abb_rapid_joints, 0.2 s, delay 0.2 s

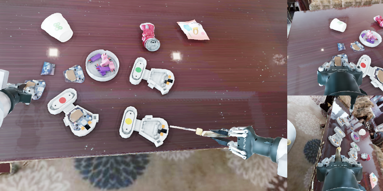R joints -17 5 -53 118 1 5 -11, 376 -183 107, 46 60 -65, 78 8 63, 20. L joints -6 -21 68 -87 -86 16 -5, 573 366 42, 62 -20 -76, -28 -96 2, 25. Camera 156 200 866, 41 -21 -89, -10 -98 19
T_ROB_R: MoveAbsJ [-16.6,5.0,-53.5,117.9,1.3,5.4,-10.7], vmax, fine, tool0;
T_ROB_R: g_MoveTo 19.8;
T_ROB_L: MoveAbsJ [-5.6,-21.2,67.7,-86.9,-85.7,16.1,-4.7], vmax, fine, tool0;
T_ROB_L: g_MoveTo 24.8;

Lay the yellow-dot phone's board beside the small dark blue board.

T_ROB_R: g_MoveTo 0.0;
T_ROB_L: MoveAbsJ [-3.4,-23.5,68.6,-82.6,-85.3,13.3,-4.2], vmax, fine, tool0;
T_ROB_L: g_MoveTo 0.0;
